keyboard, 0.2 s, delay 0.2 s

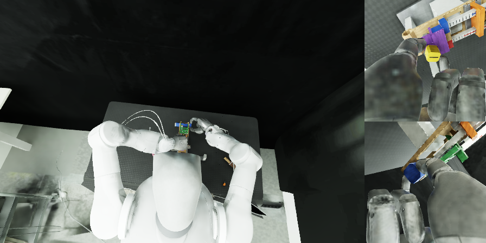R 85 1131 501, -70 71 11, -17 -2 -99, 21, tips -41 -83 194, -39 -112 195, -21 -77 97, -3 -80 91, 17 -87 79. L 22 1097 339, 4 96 27, 94 -12 30, 36, tips -46 78 196, -43 121 196, -20 80 100, 0 82 92, 19 85 84. Camera 1242, 2 90 43, 100 -2 0

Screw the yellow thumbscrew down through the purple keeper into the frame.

R> x21 L> d4 r1 s3 q13 z2
